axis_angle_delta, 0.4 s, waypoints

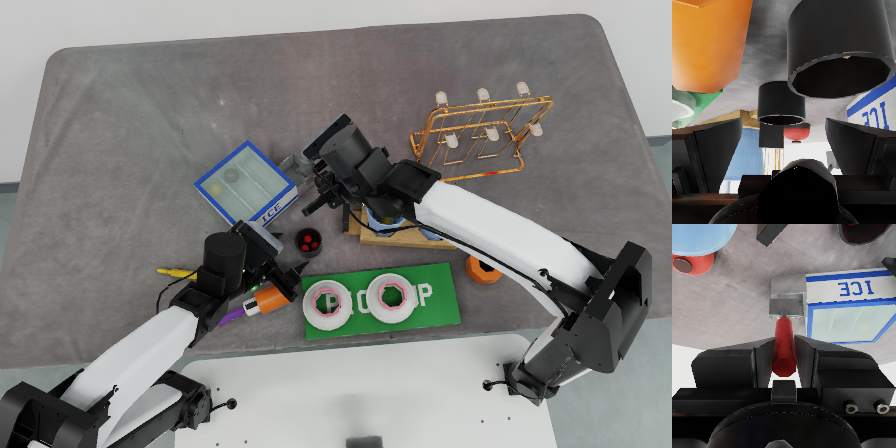R 358 27 157, 53 35 -77, -56 83 0, 17. L 262 109 52, 49 -61 -63, 78 63 0, 74. Camera 35 33 796, 35 -2 -94, -8 -100 -1

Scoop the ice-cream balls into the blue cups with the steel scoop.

right position: 2.2 1.8 -1.4; rotation: 0.28 -0.25 0.93 6.1; gripper: 0.0
left position: 0.0 -0.1 0.1; rotation: -0.84 0.52 -0.17 0.6
